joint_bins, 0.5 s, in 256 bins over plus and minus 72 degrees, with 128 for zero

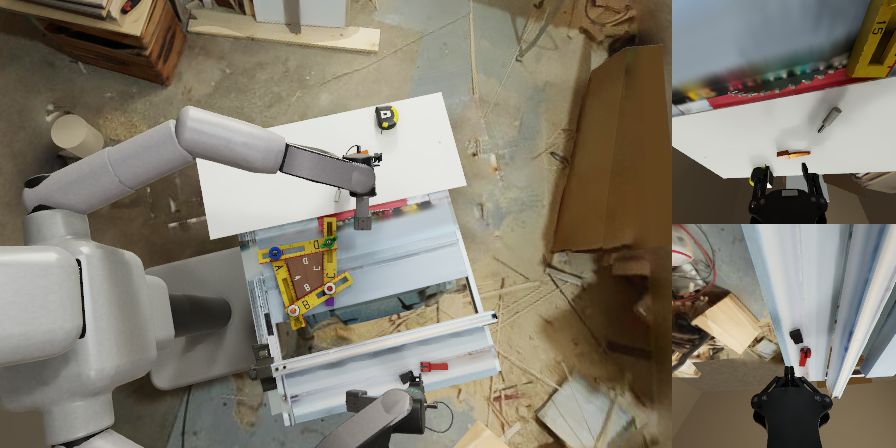R joints 94 39 -110 -58 -34 -48 45, 609 -318 72, 33 -8 -94, 22 98 0, 0. L joints -96 10 137 -43 -17 19 -68, 617 280 50, 18 46 -87, -97 23 -8, 60. Camera 460 -84 1135, 4 18 -98, 97 -23 0

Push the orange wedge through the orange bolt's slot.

128 128 128 128 128 128 128 0 131 128 127 130 129 128 129 222
